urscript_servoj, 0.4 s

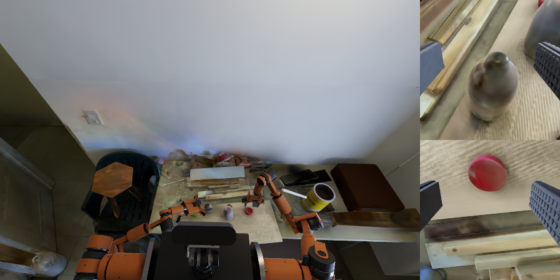R joints 143 -68 -124 -91 49 122 -141, 409 -281 123, 0 -1 -100, 1 100 -1, 71. L joints -92 -76 155 -117 -1 51 -9, 410 0 127, 41 -71 -58, -86 -51 0, 71. Camera -80 -14 1319, 66 1 -75, 3 -100 1
servoj([2.4938, -1.1810, -2.1719, -1.5825, 0.8479, 2.1370, -2.4600]) # right
rq_move(7) # right
servoj([-1.6086, -1.3178, 2.6994, -2.0460, -0.0124, 0.8821, -0.1591]) # left
rq_move(6) # left

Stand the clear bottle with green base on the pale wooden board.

rq_move(0) # right
servoj([-1.6245, -1.3501, 2.6767, -2.1264, -0.0437, 1.0038, -0.1354]) # left
rq_move(0) # left
